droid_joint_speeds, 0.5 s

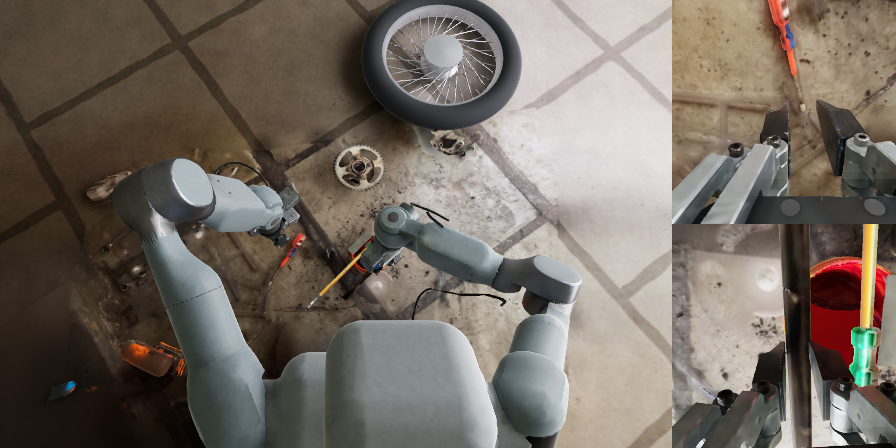R joints -17 63 -48 89 -35 -16 -79, 378 -60 159, -2 1 -100, 71 71 -1, 17. L joints -47 -68 136 -96 -116 24 1, 412 240 218, 0 0 -100, -71 -70 1, 19. Camera 57 59 1498, 31 1 -95, 1 -100 -1

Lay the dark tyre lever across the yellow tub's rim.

[0.07, -0.01, -0.09, 0.00, 0.07, -0.03, 0.05, 1.00, 0.00, 0.00, 0.00, 0.00, 0.00, 0.00, 0.00, 0.81]
